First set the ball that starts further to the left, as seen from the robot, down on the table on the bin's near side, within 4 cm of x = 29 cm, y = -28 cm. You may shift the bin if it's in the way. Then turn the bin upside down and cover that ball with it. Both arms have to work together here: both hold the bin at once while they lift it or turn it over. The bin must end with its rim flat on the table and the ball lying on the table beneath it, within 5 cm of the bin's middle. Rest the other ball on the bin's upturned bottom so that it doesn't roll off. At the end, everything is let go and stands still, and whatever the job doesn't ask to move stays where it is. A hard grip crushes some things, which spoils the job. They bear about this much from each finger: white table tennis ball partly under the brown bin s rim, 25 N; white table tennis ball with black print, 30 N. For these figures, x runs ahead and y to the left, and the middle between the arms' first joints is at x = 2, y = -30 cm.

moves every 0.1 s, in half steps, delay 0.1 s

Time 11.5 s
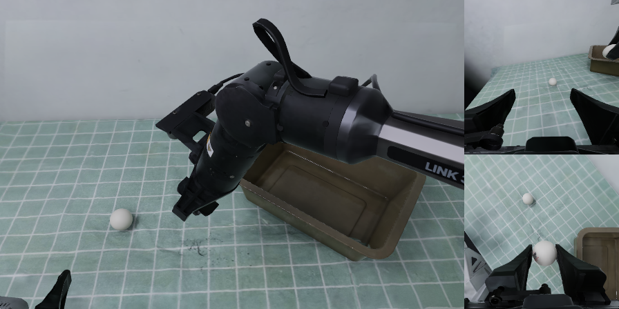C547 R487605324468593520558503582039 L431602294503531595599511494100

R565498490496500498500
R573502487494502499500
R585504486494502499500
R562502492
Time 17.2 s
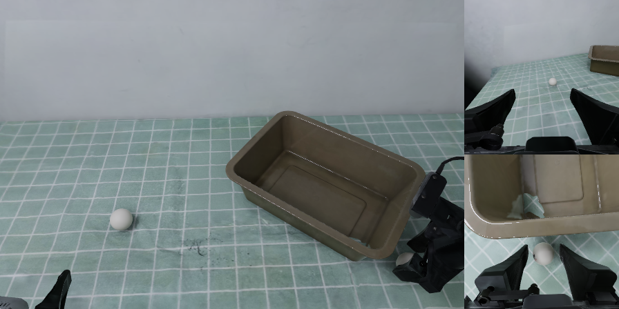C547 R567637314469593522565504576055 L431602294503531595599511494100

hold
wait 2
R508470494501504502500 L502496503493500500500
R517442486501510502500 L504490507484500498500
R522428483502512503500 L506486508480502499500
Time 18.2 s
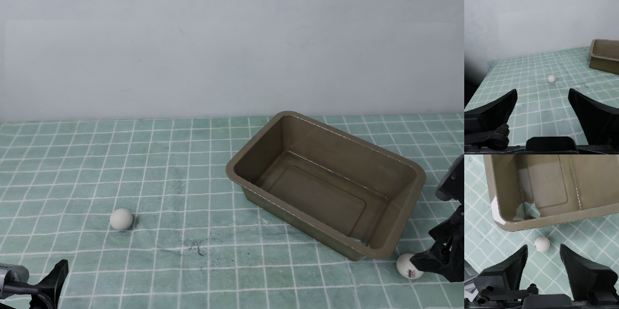C547 R570624313470592527574504567056 L432598297503546589599509492092

R512460514488544511500 L512496535466502499493
R510466518487546509500 L511498538466502499495
R508470519488546508500 L512504543464502500494
R506476520488546508500 L513510544464504500500
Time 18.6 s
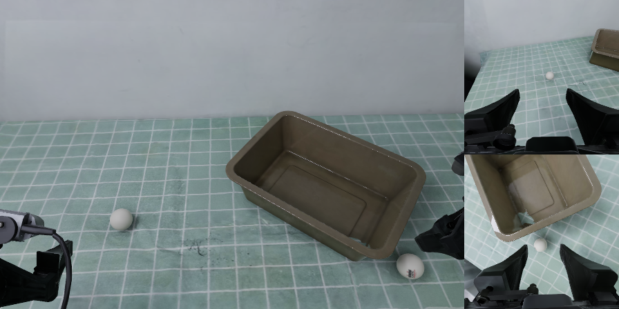C547 R572618316472592529588513547056 L434597303504562578599507490084

R503482519490546510500 L515516548464504500494
R503484519490546510500 L516520549466504499495
R502486521490546510500 L518528551466502499493
R503486522488546508500 L519534553464502500495
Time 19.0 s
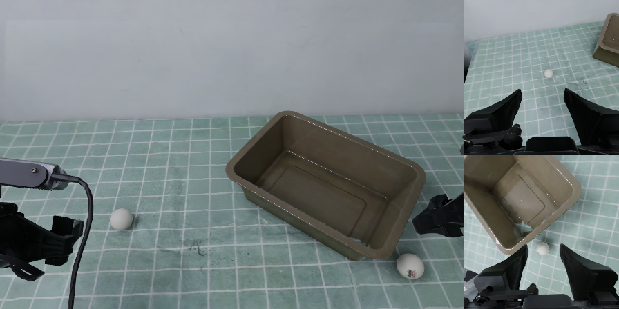C547 R572615319474592530596520522056 L435599312504576565599505488076

R503488522488546508500 L519540553464502500494
R504488524490548507500 L516546552464502500500
R503488522493544507500 L514550546467502501494
R503490519493538504500 L514546539471502500495
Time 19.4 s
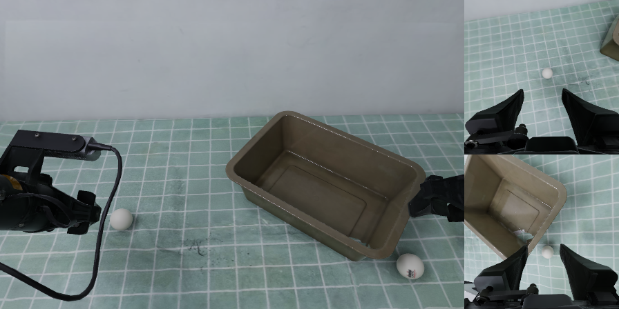C547 R571614322477592531597526494056 L437606321504588548599502487068

R505490518495530503500 L516542530476502500500
R506492515497520502500 L512530518483502500500
R507490517497526502500 L510518508490500500500
R505488521493536504500 L507508500
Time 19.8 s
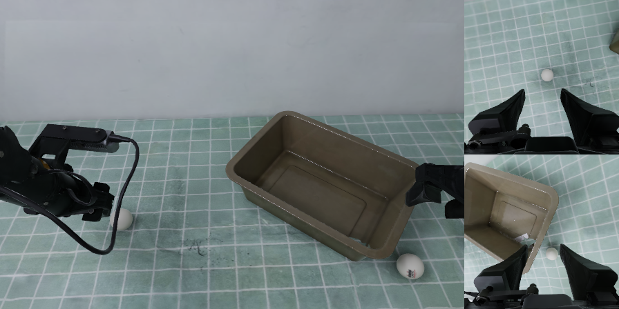C547 R571613324480593531593528478056 L439612327504592538599501487065

R503486522494542506500 L506504498
R505488521493540504500 L504504499
R506490515493532504500 L504504499
R506490515493530504500 L504504499
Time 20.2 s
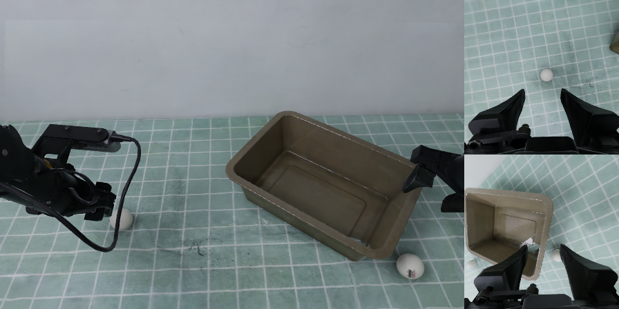C547 R571612328483593532585530458056 L439612327504593537599501487065

R505490514493530504500 L502504499
R505490514495530503500
R506492508496520501500
R505494504497510499500
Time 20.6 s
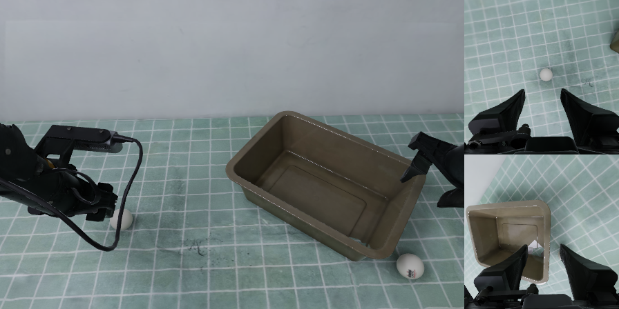C547 R571611330485594532576532443056 L439612327504593536599500487065

R506496501
R506496501
R506496501
R506494501
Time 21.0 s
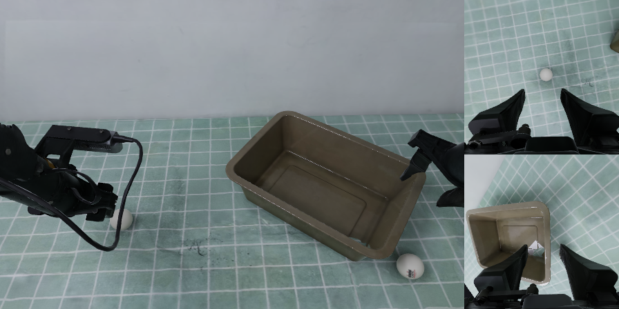C547 R571611330486594532574531441056 L439612327504593536599500487065

R504496499
R504498499
hold
hold
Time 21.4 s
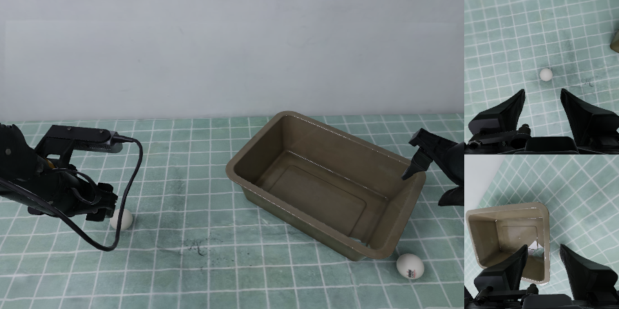C547 R571611330486594531575531441056 L439612327504593536599500487065

hold
R504514507 L508526512
R508530512 L515554522
R510538518 L517568529
R508540519 L515570529
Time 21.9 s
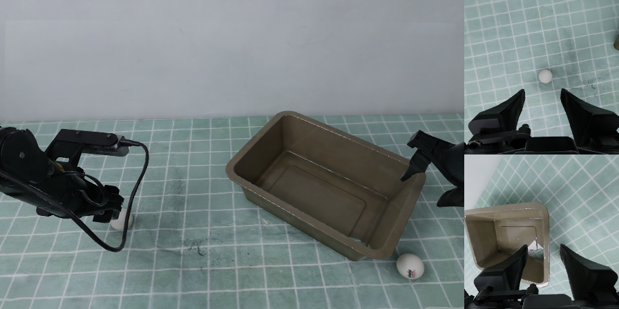C547 R572613331487594530575530441056 L441618329504594535599501486065

R506536515 L512562525
R501530512 L510552522
R500526510 L508542519
R500520507 L506530513
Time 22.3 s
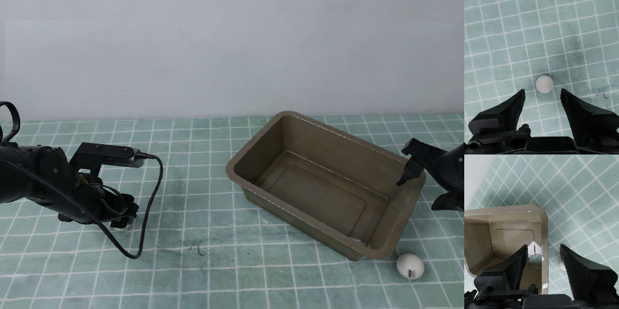C547 R572618333487594530576529442056 L442628333504594535599501486065

R500518507 L504526509
R498518508 L504522507
R498520508 L503522505
R497520507 L503520505
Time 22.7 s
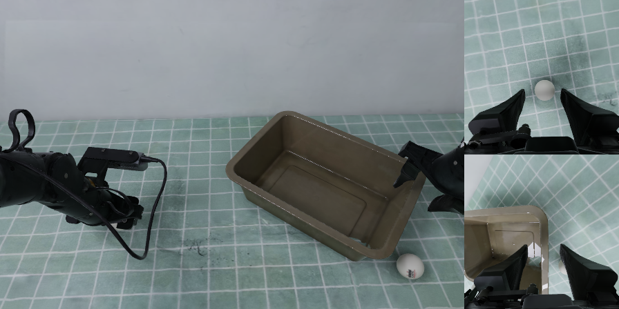C547 R572621334487594530576529441056 L443632335504593535599501487065

R496518505 L503518505
R498514504 L502512503
R498512504 L502512503
R495512503 L502512503
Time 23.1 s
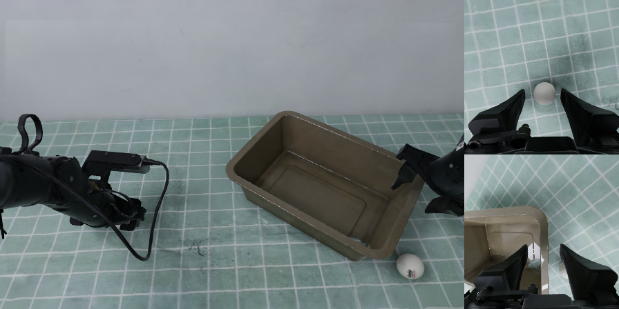C547 R572623335487594531575529441056 L443634336504594535599500487065

R495510503503500501495 L502508503502502499495
R497508502503500501495 L501504502502502499495
R498506501501500502491 L503502501503500501491
R497506499501500502491 L500500500503500501491
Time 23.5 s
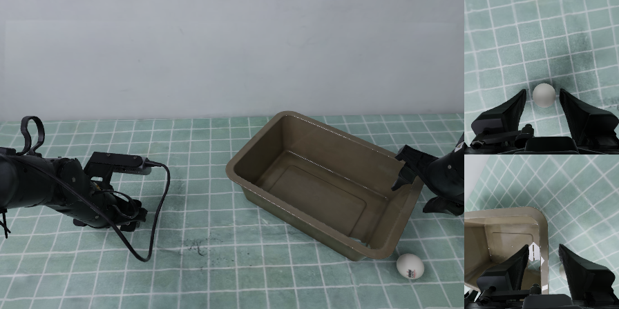C547 R572624335487594531575529441050 L443636336505594535599500486058

R497506499501500502491 L500500500501500502491
R497504499501500502491 L499502498501500502491
R498504501501500502491 L499502498500500500491
R498502501500500500491 L499502498500500500491
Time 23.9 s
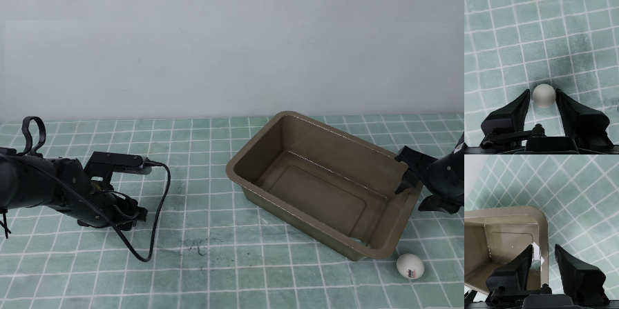C547 R572624335487594531575530441034 L443636336504593536599500487043

R498502501500500500491 L500500500500500500491
R500500500500502500491 L500500500500500500491
R500500500500502500491 L500500500500500500492
R500500500500502500491 L500500500500500500495
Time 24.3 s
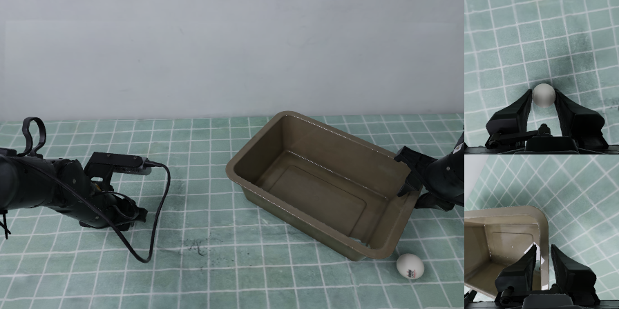C547 R572625335487594531575530441022 L443636336504593536599501487039

R500500500500500500491 L500500500500500500495
R500500500500500500492 L500500500500500500506
R500500500500500500493
R500500500500500500495
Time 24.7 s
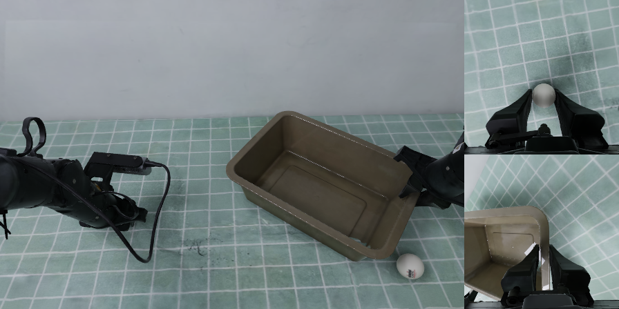C547 R572624335487594532575530441015 L443636336504593536599501487039

R502500499500500500495
R500500500500500500505
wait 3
R498498518500490500500 L518476495502498499500
R496496537500482500500 L535452491503496498500
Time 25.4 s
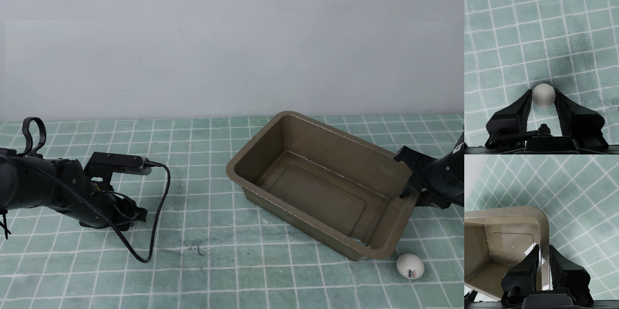C547 R572624336487594532576530442015 L444635336504593536599500487039

R494496545500478500500 L541442489503496498500
R494496545498478501500 L556454486500496500500
R493498543498478501500 L569470485497498499500
R493498543498476501500 L580482479494498499500
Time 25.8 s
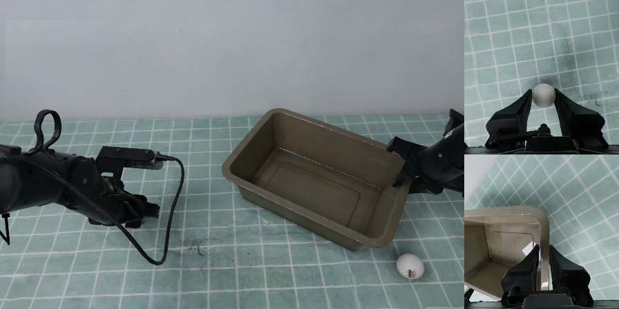C547 R571625343483594530582530451015 L451630334504593536599500488039

R494498531498482501500 L559486487
R494498531498482501500 L559488487
R492498534498480501500 L566492487497498499500
R490498543498478501500 L577494482
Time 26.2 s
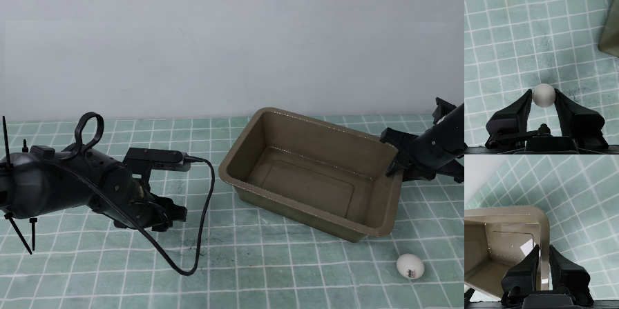C547 R570625349480594528586530460015 L463628331505594534599499488039

R492500532498484501500 L559496487
R491500530498484501500 L558496485
R489500534498482501500 L566496484497496499500
R486500541497478499500 L577496482
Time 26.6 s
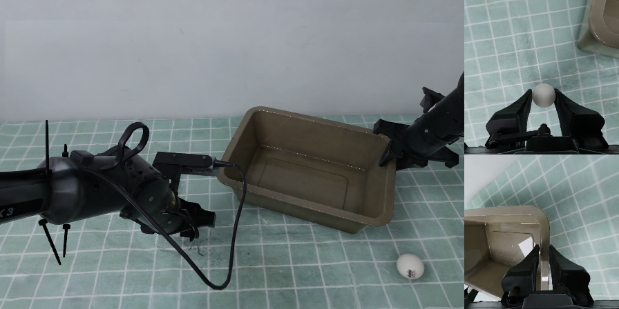C547 R569625355477594526590531468015 L474628328505594533599499488039

R490500528497482499500 L559496487
R487502528498482501500 L556496486502498499500
R484502530498480501500 L565496485503498498500
R483502536498478501500 L574496484502498496500
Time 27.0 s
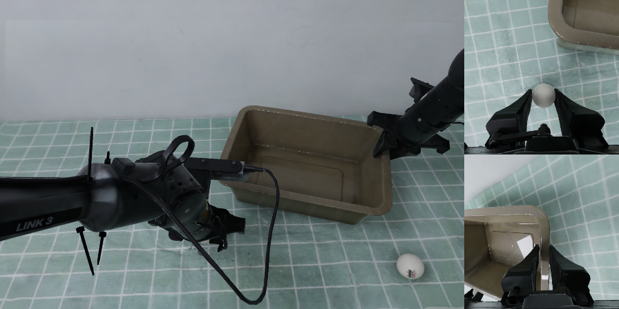C547 R567625362475594524592530477015 L485629325506594533599498488039

R486502526496482501500 L559496487
R482504527496482501500 L547506495502498499500
R479506526496480501500 L539514500502496503500
R477506527498480501500 L536518503502496503500
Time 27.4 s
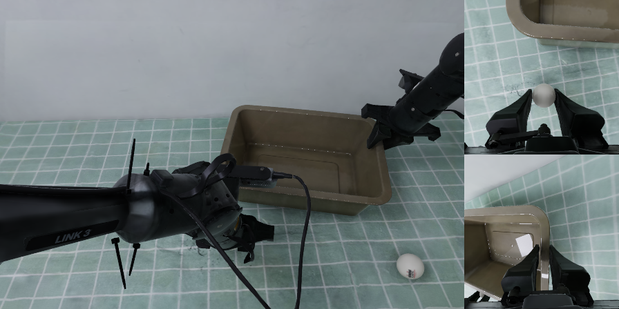C547 R566625369473594521594531486015 L496630323508594534599496488039

R479508522498482501500 L531514503
R482508512496486501500 L521508503
R485508503496490501500 L512508507502494503500
R489508498496494501500 L504508509503494505500
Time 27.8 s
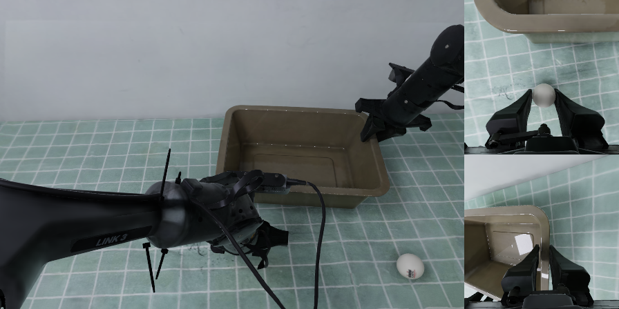C547 R564625372471594520595531492015 L500633322507594534599497489039

R491508494496494501500 L501510512503492505500
R491508494496496501500 L500510510503494505500
R490508492496496501500 L500510510502494506500
R490508492496496501500 L500510510502494506500
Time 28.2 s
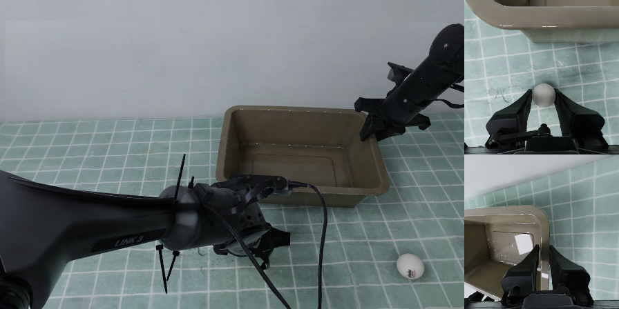C547 R564625373471594520595531493015 L500636323504593535600499491039

R491508494 L500506507502494506500
R492508496 L498504504
R494506494 L497506502
R496506493 L497506502
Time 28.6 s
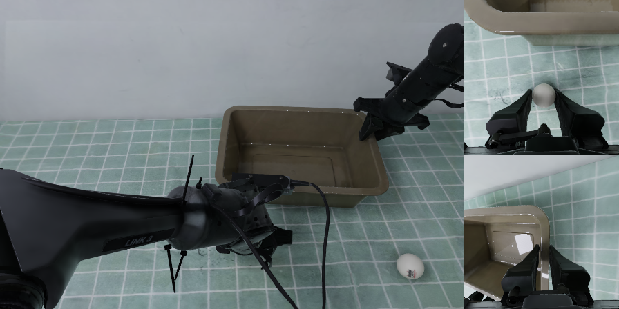C547 R564625373471594520595531493015 L501636324502593537600501493039

R497506495 L497504502
R497506495 L497506502
R497506495 L496504501
R497506495 L496504501
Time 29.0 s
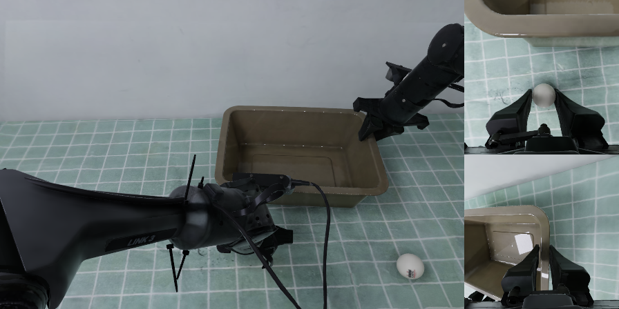C547 R564625373471594520595531494015 L501636325501593537600501494039

R499504496 L497504499
R499504496 L497504499
R499504496 L497504499
R499504496 L497504499
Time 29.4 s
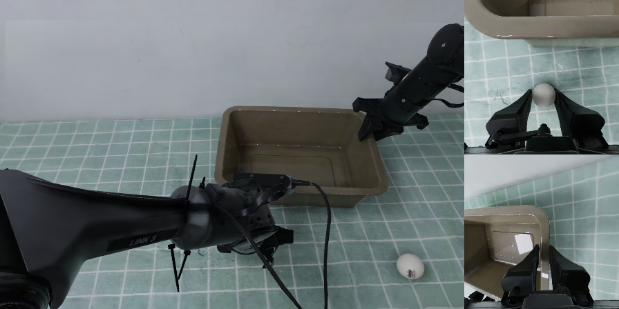C547 R563625373471594520595531494015 L501636325501593537600502494039

R499504496 L497504499
R501504497 L499504498
R501504497 L499504498
R501504497 L499504498
R501504497
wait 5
L499502498500500500518
L499502498500500500518
L500496500501500497509
L508482504504502495500
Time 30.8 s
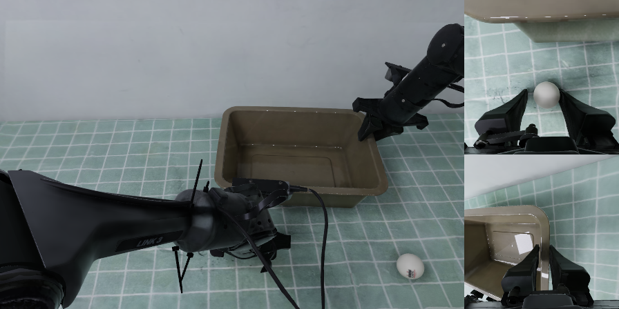C547 R563625373471594520595531494015 L500639324498594535600504494055

L507484503504502495500
L507484503
L505448489499502496500
L502414474496502498500
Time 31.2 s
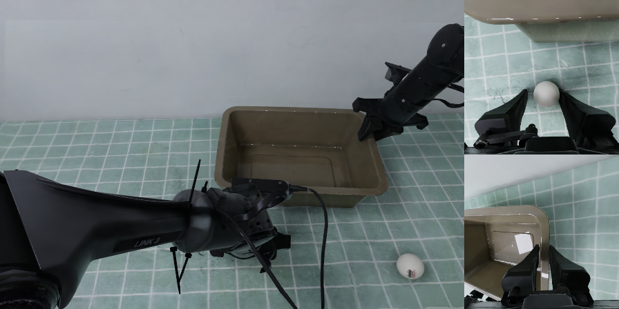C547 R563625373471594520595531494015 L500637324500593536600503494055

L498388472493504497500
L495380475492504496500
L490384507496502491500
L485388535499500488500
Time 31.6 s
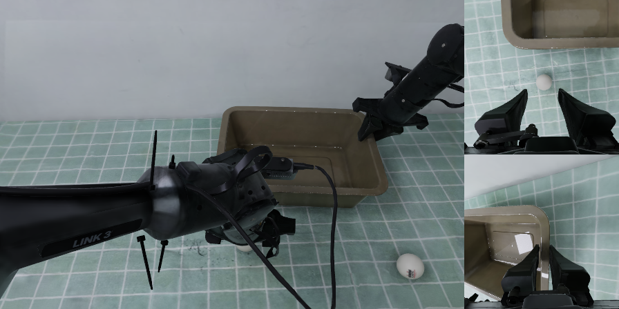C547 R563625373471594520595531494015 L500620321503594534600500492055

L479416562500498490500
L476442572499496491500
L477462573497498492500
L478480575496498493500
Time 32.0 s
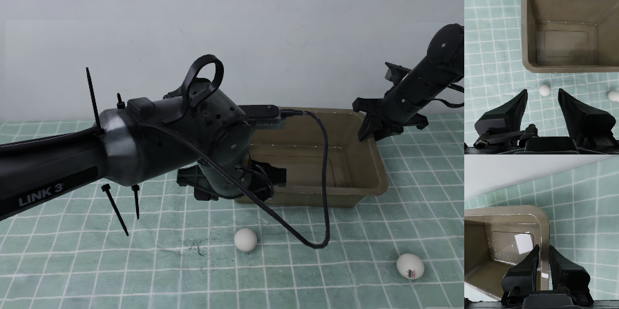C547 R563625373471594520595531494015 L496605333509593536600492494055

L479494577494498494500
L481500578494498494500
L479504579494498492500
L480506581496500491500
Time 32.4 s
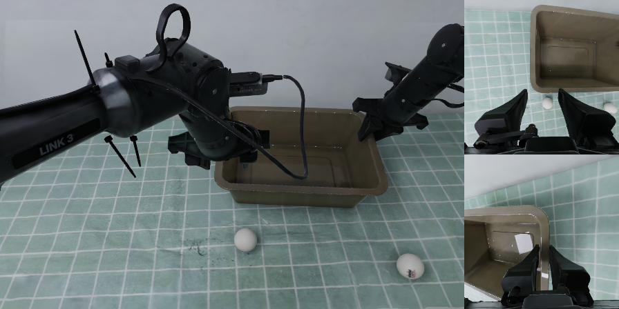C547 R563625373471594520595531494015 L493604345512593534599489496055

L480506581496500491500
L482510580495500489500
L482514580497502488500
L484516573497502488500
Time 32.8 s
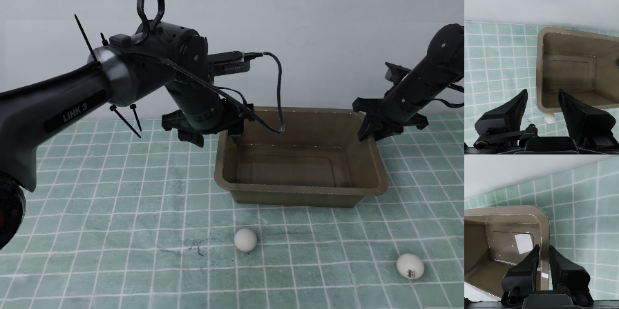C547 R563625373471594520595531494015 L489605359517593534599483497055

L489512551496502491500
L493516539496502491500
L495516535497504492500
L496518534497504492500
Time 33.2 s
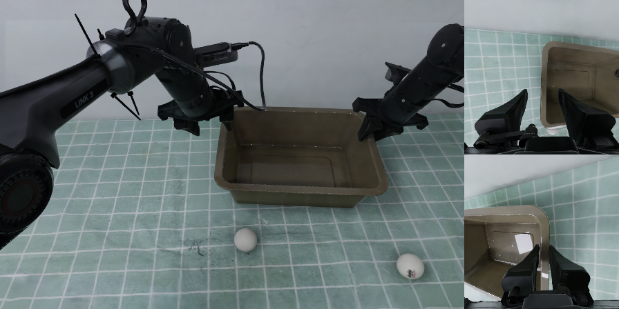C547 R563625373471594520595531494015 L487607368522592533597478497055

L496518529497502492500
L497514524497502495500
L496512519
L497510517498502497500
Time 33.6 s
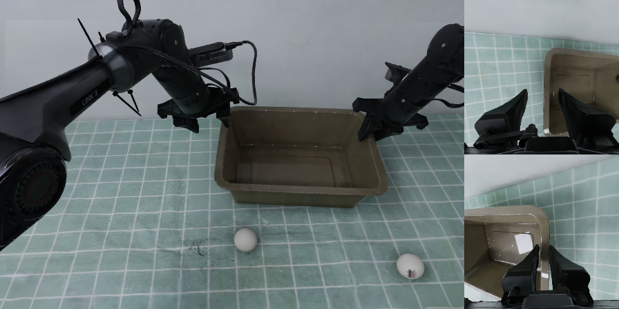C547 R563625373471594520595531494015 L486610373525592532597475497055

L498510516498502494500
L498508516498502494500
L498508516
L501506512
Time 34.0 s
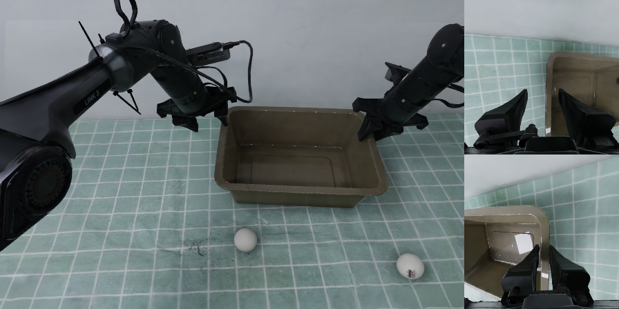C547 R563625373471594520595531494015 L485611375526591531596473496055

L502504506
hold
hold
hold
